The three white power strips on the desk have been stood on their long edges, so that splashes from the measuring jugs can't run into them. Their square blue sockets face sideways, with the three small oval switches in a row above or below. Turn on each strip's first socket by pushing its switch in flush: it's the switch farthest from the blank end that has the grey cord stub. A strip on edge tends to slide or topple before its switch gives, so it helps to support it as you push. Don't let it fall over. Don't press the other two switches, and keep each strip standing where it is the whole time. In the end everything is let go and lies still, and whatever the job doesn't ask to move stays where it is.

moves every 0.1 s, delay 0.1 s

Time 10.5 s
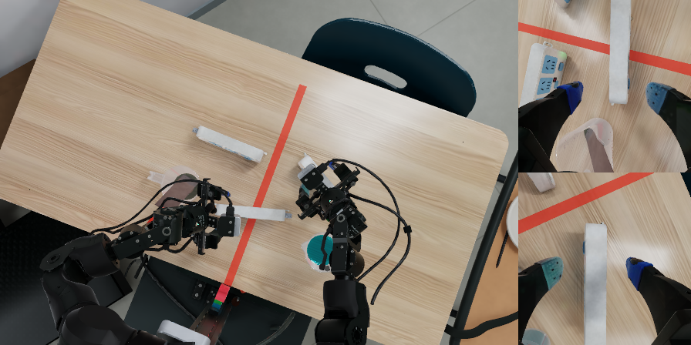C586 R527808269474581553574482564070e534746190 L476799247550585514492521402069e402752216

R499505503e500495507 L498514498e499497504
R500505503e501494506 L499511499e499496505
R500505503 L499510502
R502506502 L497511501
R498503503 L499509500
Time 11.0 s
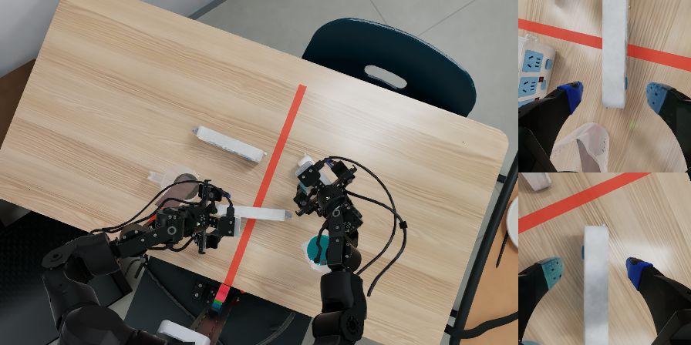C586 R526812270474581552575482564070e532745193 L476806246550586513492520402069e403752217

R499502503 L500508499
R501503503 L500508499
R501504503 L499509499
R500503502 L500508499
R500501501500500499460 L499505498500500500460
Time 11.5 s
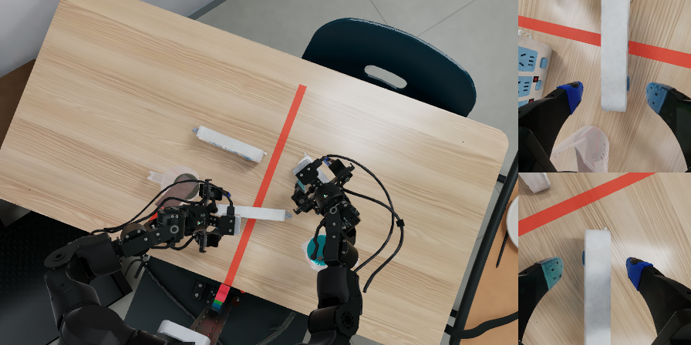C586 R525813271474581552575482564070e531745195 L476810246550586513492520402069e403753216

R501500501501500499460 L500502498500500500460
R501500501501500500466 L500501499500500500466
R501500501500500500485 L500500499500500500485
R501500500500500500490 L500500499500500500490e499497503
R501500500500500500490 L500500499500500500490
